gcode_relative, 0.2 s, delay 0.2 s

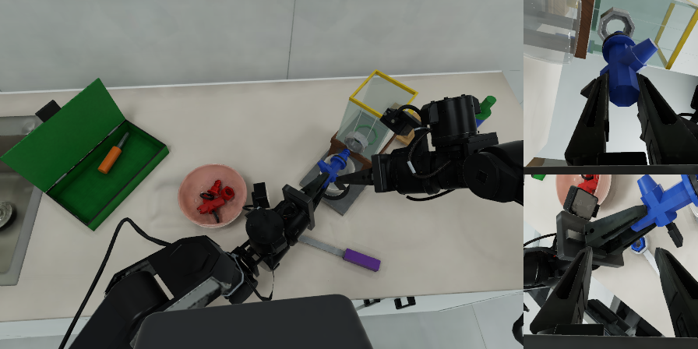R 350 -183 203, 31 68 -66, 30 -73 -61, 45. L 377 -147 144, 71 -71 0, 17 17 97, 20. Camera 98 -2 722, 47 -4 -88, -9 -100 0

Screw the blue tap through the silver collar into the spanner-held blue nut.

T1 G91 G1 X-11.4 Y-5.9 Z-15.4 A0.7 B9.7 C-10.5 S45.9
T2 G91 G1 X0.0 Y-0.4 Z-0.6 A0.0 B0.0 C0.0 S0.0
